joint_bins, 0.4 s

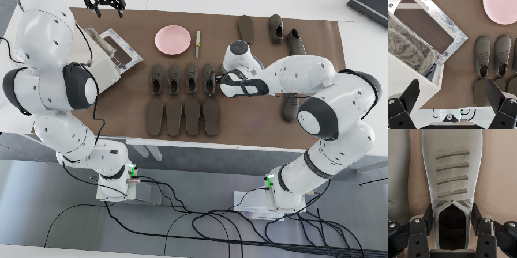R joints 37 7 -4 -134 -7 148 34, 451 -110 20, 11 1 -99, 10 -99 0, 50. L joints -4 2 1 -90 -2 89 1, 555 409 332, -8 -3 -100, 0 -100 3, 88. Camera -180 20 1085, 33 2 -94, 6 -100 0

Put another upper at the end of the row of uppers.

127 128 128 128 128 129 128 29 128 128 128 128 128 128 128 255
